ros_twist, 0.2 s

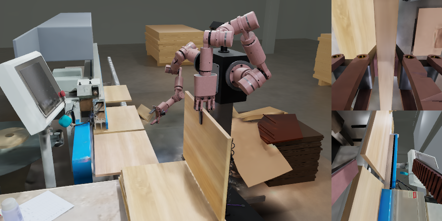R 328 -307 101, 78 60 -18, 14 11 98, 80. L 383 609 446, 0 0 -100, -99 13 0, 15. Camera 935 1679 923, -32 -88 -34, -94 34 0

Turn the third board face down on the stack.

right_twist: {linear: {x: 0.000, y: 0.000, z: 0.000}, angular: {x: 0.00, y: 0.00, z: 0.00}}
right_gripper: {position: 0.081}
left_twist: {linear: {x: 0.003, y: 0.002, z: 0.000}, angular: {x: 0.00, y: 0.00, z: 0.33}}
left_gripper: {position: 0.000}
